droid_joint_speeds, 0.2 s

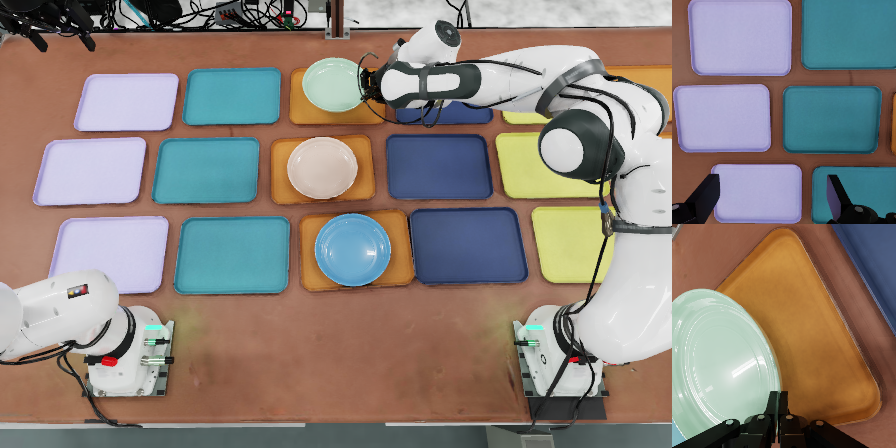R joints 19 48 16 -89 16 159 43, 670 -70 72, 23 44 -87, -44 -75 -50, 4. L joints 20 -11 -18 -106 -2 95 1, 499 534 436, 0 0 -100, 2 -100 0, 89. Camera -102 10 1043, 36 1 -93, 0 -100 -1

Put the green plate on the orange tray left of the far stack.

[-0.01, 0.05, 0.01, 0.02, 0.01, 0.02, -0.03, 1.00, 0.00, 0.00, 0.00, 0.00, 0.00, 0.00, 0.00, 0.00]
